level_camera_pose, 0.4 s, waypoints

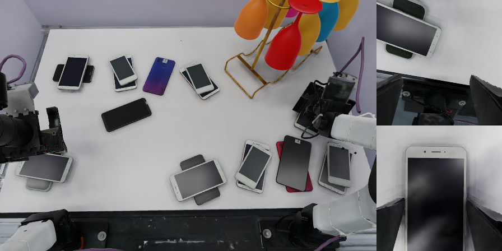R 420 684 372, 40 65 64, 85 -1 -52, 78. L -344 548 187, -8 95 31, 97 0 24, 90. Camera 704, 1 91 42, 100 -1 0
R605671343540565564585499448078 L414637297492595531597500524090

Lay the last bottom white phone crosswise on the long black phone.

R604664343540565564585500448037
